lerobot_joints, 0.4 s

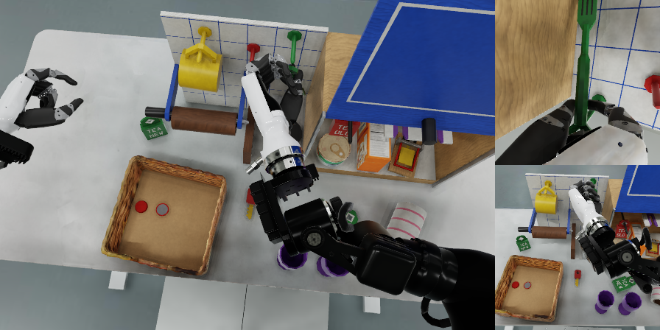R joints 61 -7 25 98 128 48 32, 517 -40 248, 88 -46 -15, 45 89 -10, 9, tips -3 151 191, -4 164 211, -19 118 166, -41 124 160, -62 131 156. L joints -19 68 -41 -90 49 24 -16, 469 336 171, 53 -77 -35, 83 42 36, 24, tips 13 121 201, 14 165 216, 27 115 170, 49 119 164, 70 124 158. Camera 176 0 757, 32 3 -95, 13 -99 1
{"right_j1.pos": 61.0, "right_j2.pos": -6.7, "right_j3.pos": 24.6, "right_j4.pos": 98.1, "right_j5.pos": 127.7, "right_j6.pos": 47.7, "right_j7.pos": 32.5, "right_grip.pos": 10, "right_thumb_x.pos": -3.4, "right_thumb_y.pos": 151.2, "right_thumb_z.pos": 191.4, "right_index_x.pos": -3.7, "right_index_y.pos": 163.9, "right_index_z.pos": 211.2, "right_middle_x.pos": -19.5, "right_middle_y.pos": 118.1, "right_middle_z.pos": 166.2, "right_ring_x.pos": -41.2, "right_ring_y.pos": 123.5, "right_ring_z.pos": 160.3, "right_little_x.pos": -62.5, "right_little_y.pos": 131.1, "right_little_z.pos": 156.0, "left_j1.pos": -18.5, "left_j2.pos": 67.7, "left_j3.pos": -41.3, "left_j4.pos": -89.6, "left_j5.pos": 49.3, "left_j6.pos": 23.5, "left_j7.pos": -16.2, "left_grip.pos": 25, "left_thumb_x.pos": 13.3, "left_thumb_y.pos": 120.6, "left_thumb_z.pos": 200.8, "left_index_x.pos": 14.4, "left_index_y.pos": 165.1, "left_index_z.pos": 215.6, "left_middle_x.pos": 26.9, "left_middle_y.pos": 115.3, "left_middle_z.pos": 169.8, "left_ring_x.pos": 48.7, "left_ring_y.pos": 119.5, "left_ring_z.pos": 163.8, "left_little_x.pos": 70.2, "left_little_y.pos": 124.4, "left_little_z.pos": 157.7}

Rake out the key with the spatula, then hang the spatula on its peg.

{"right_j1.pos": 60.7, "right_j2.pos": -6.8, "right_j3.pos": 24.5, "right_j4.pos": 98.3, "right_j5.pos": 127.6, "right_j6.pos": 47.8, "right_j7.pos": 32.6, "right_grip.pos": 0, "right_thumb_x.pos": -3.4, "right_thumb_y.pos": 150.6, "right_thumb_z.pos": 192.0, "right_index_x.pos": -3.7, "right_index_y.pos": 164.1, "right_index_z.pos": 211.3, "right_middle_x.pos": -19.5, "right_middle_y.pos": 118.0, "right_middle_z.pos": 166.2, "right_ring_x.pos": -41.2, "right_ring_y.pos": 123.5, "right_ring_z.pos": 160.3, "right_little_x.pos": -62.5, "right_little_y.pos": 131.1, "right_little_z.pos": 156.0, "left_j1.pos": -18.5, "left_j2.pos": 67.7, "left_j3.pos": -41.3, "left_j4.pos": -89.6, "left_j5.pos": 49.3, "left_j6.pos": 23.5, "left_j7.pos": -16.2, "left_grip.pos": 30, "left_thumb_x.pos": 13.3, "left_thumb_y.pos": 120.7, "left_thumb_z.pos": 200.8, "left_index_x.pos": 14.4, "left_index_y.pos": 164.6, "left_index_z.pos": 215.6, "left_middle_x.pos": 26.9, "left_middle_y.pos": 115.3, "left_middle_z.pos": 169.8, "left_ring_x.pos": 48.7, "left_ring_y.pos": 119.5, "left_ring_z.pos": 163.8, "left_little_x.pos": 70.2, "left_little_y.pos": 124.4, "left_little_z.pos": 157.7}
